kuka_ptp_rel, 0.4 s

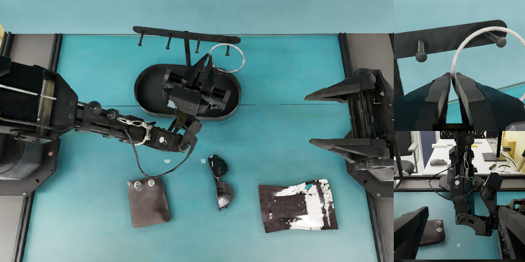R joints 0 -55 68 -1 -14 0, 3 -174 310, 2 100 0, 100 -2 2, 65. L joints 2 36 16 114 84 -143, 202 -14 159, 92 -35 16, -35 -94 -4, 3. Camera -135 6 695, 29 1 -96, 0 -100 -1

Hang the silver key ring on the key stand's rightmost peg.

L: PTP_REL {A1 0.03, A2 -0.07, A3 0.02, A4 0.11, A5 0.04, A6 -0.10}
L: GRIP(22.2)
